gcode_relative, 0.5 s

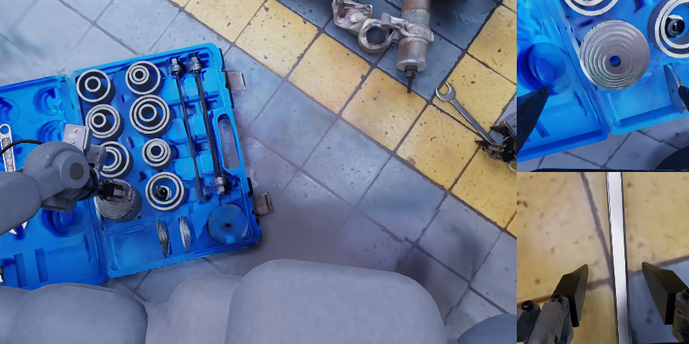R 471 -430 16, 33 37 -87, 74 -68 -1, 49. L 214 387 186, -1 0 -100, 0 -100 0, 101. Camera 98 57 1442, 16 2 -99, 12 -99 0

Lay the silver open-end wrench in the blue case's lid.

T1 G91 G1 X1.9 Y2.0 Z-3.7 A-0.4 B-0.1 C-0.1 S0.0
T2 G91 G1 X0.1 Y0.1 Z1.3 A0.0 B-0.1 C0.0 S101.4
